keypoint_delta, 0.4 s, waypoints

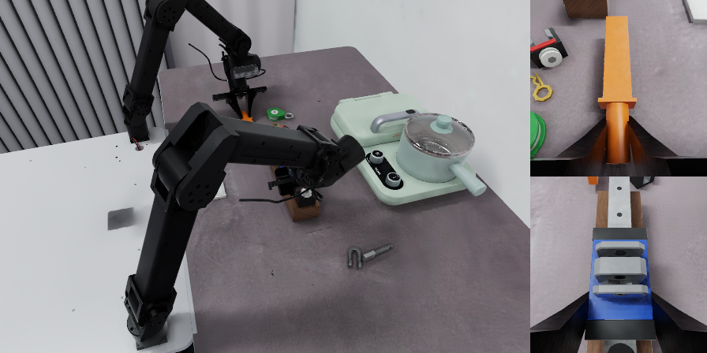R 74 617 598, -17 75 64, 96 -1 27, 52. L -66 668 916, 21 66 -72, -96 1 -28, 20. Camera 687, -1 71 70, 100 1 0

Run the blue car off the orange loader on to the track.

R501500491512503500490504493 L498502505506510512486510505
